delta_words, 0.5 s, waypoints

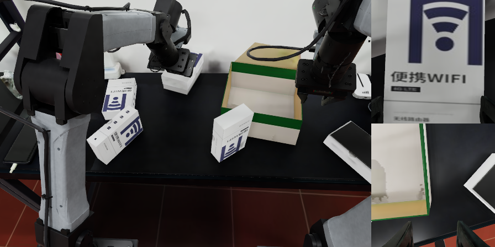R 272 401 384, 14 97 18, 95 -8 -30, 40. L -42 476 591, 18 86 47, 93 -1 -36, 86. Camera 555, -3 78 62, 100 3 0

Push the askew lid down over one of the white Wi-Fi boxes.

R right 0 close 1 L left 4 down 40 away 4 tipaway 3 close 41
